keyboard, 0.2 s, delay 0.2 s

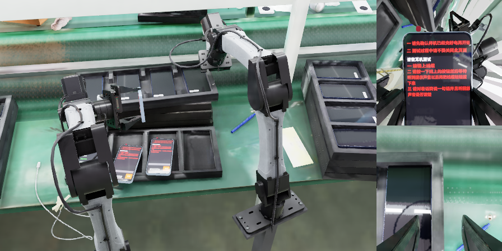R 77 793 1112, -9 83 55, 99 0 16, 51. L -147 729 851, 83 22 51, -9 -86 51, 77. Camera 991, 0 69 72, 100 0 0

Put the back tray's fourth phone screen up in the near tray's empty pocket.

R> x1 L> x26
